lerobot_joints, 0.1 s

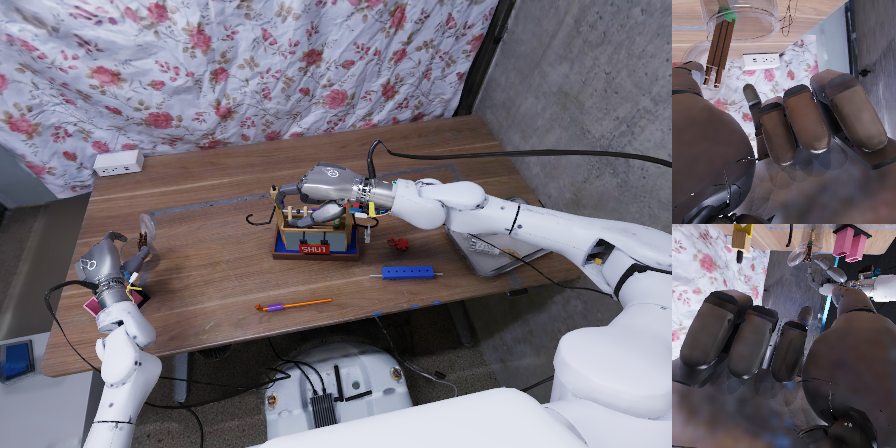R joints -1 -66 -75 -117 -12 19 -10, 469 61 308, 6 72 -69, -73 -45 -52, 28, tips -46 -136 236, -45 -174 240, -20 -140 138, -1 -141 133, 16 -150 128. L joints 75 38 -3 -110 38 31 14, 566 469 139, 59 2 -81, 46 81 36, 41, tips -88 137 214, -87 191 219, -43 153 124, -25 150 119, -9 162 112. Camera 41 38 878, 56 -10 -83, -18 -98 0
{"right_j1.pos": -0.6, "right_j2.pos": -65.7, "right_j3.pos": -74.6, "right_j4.pos": -117.4, "right_j5.pos": -11.7, "right_j6.pos": 19.1, "right_j7.pos": -9.9, "right_grip.pos": 29, "right_thumb_x.pos": -45.7, "right_thumb_y.pos": -136.3, "right_thumb_z.pos": 236.3, "right_index_x.pos": -44.5, "right_index_y.pos": -173.8, "right_index_z.pos": 239.7, "right_middle_x.pos": -19.6, "right_middle_y.pos": -139.8, "right_middle_z.pos": 138.1, "right_ring_x.pos": -0.9, "right_ring_y.pos": -141.5, "right_ring_z.pos": 132.6, "right_little_x.pos": 15.9, "right_little_y.pos": -149.6, "right_little_z.pos": 128.3, "left_j1.pos": 75.2, "left_j2.pos": 37.7, "left_j3.pos": -3.0, "left_j4.pos": -109.9, "left_j5.pos": 38.1, "left_j6.pos": 31.2, "left_j7.pos": 14.2, "left_grip.pos": 44, "left_thumb_x.pos": -87.7, "left_thumb_y.pos": 136.7, "left_thumb_z.pos": 213.6, "left_index_x.pos": -87.4, "left_index_y.pos": 191.1, "left_index_z.pos": 218.5, "left_middle_x.pos": -43.0, "left_middle_y.pos": 152.8, "left_middle_z.pos": 124.5, "left_ring_x.pos": -25.1, "left_ring_y.pos": 150.2, "left_ring_z.pos": 118.7, "left_little_x.pos": -8.7, "left_little_y.pos": 161.9, "left_little_z.pos": 111.6}

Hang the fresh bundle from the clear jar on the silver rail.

{"right_j1.pos": -2.9, "right_j2.pos": -66.6, "right_j3.pos": -74.4, "right_j4.pos": -119.3, "right_j5.pos": -7.5, "right_j6.pos": 18.0, "right_j7.pos": -13.2, "right_grip.pos": 32, "right_thumb_x.pos": -45.3, "right_thumb_y.pos": -137.2, "right_thumb_z.pos": 236.0, "right_index_x.pos": -44.5, "right_index_y.pos": -173.7, "right_index_z.pos": 239.7, "right_middle_x.pos": -19.6, "right_middle_y.pos": -139.9, "right_middle_z.pos": 138.0, "right_ring_x.pos": -0.8, "right_ring_y.pos": -141.4, "right_ring_z.pos": 132.8, "right_little_x.pos": 15.9, "right_little_y.pos": -149.6, "right_little_z.pos": 128.3, "left_j1.pos": 75.2, "left_j2.pos": 37.7, "left_j3.pos": -3.0, "left_j4.pos": -109.9, "left_j5.pos": 38.1, "left_j6.pos": 31.2, "left_j7.pos": 14.2, "left_grip.pos": 46, "left_thumb_x.pos": -87.7, "left_thumb_y.pos": 136.9, "left_thumb_z.pos": 213.6, "left_index_x.pos": -87.2, "left_index_y.pos": 190.6, "left_index_z.pos": 218.5, "left_middle_x.pos": -43.0, "left_middle_y.pos": 152.8, "left_middle_z.pos": 124.5, "left_ring_x.pos": -25.1, "left_ring_y.pos": 150.2, "left_ring_z.pos": 118.7, "left_little_x.pos": -8.7, "left_little_y.pos": 161.9, "left_little_z.pos": 111.6}
